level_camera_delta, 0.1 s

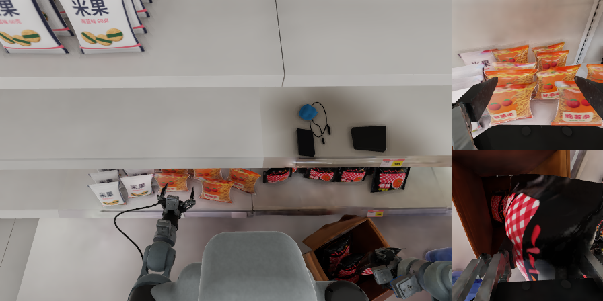R 487 1039 108, -11 95 28, -37 -30 88, 46. L -187 1092 393, 12 30 95, 99 3 -14, 101. Camera 1323, -1 89 45, 100 1 0

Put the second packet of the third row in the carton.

R506556476487498494495
